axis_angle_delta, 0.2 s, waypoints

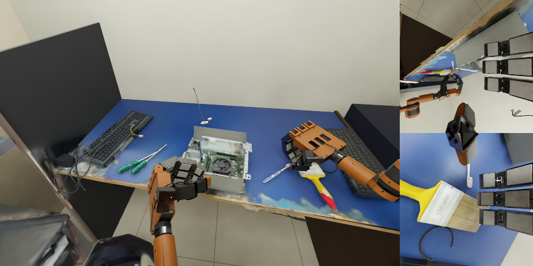R 644 -407 71, -3 -5 -100, -91 43 1, 37, tips -132 -54 131, -137 -97 129, -113 -124 127, -91 -150 115. L 448 -15 206, 13 -97 -21, 68 25 -69, 53, tips -135 58 130, -149 120 129, -122 145 128, -97 169 116. Base. Camera 82 -3 679, 78 0 -62, -1 -100 -1

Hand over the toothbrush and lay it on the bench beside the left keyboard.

right position: -0.5 0.8 -0.2; rotation: -0.01 0.02 1.00 11.5; gripper: 2.4; thumb: -0.1 -0.3 -0.3; index: 1.3 1.1 -0.5; middle: 1.2 1.2 -0.5; ring: 1.2 1.2 -0.5
left position: 0.0 0.0 0.0; rotation: -0.52 -0.74 -0.42 0.2; gripper: 5.2; middle: 0.0 0.0 0.0; ring: 0.0 0.0 0.0
base: 0.0 0.0 0.0
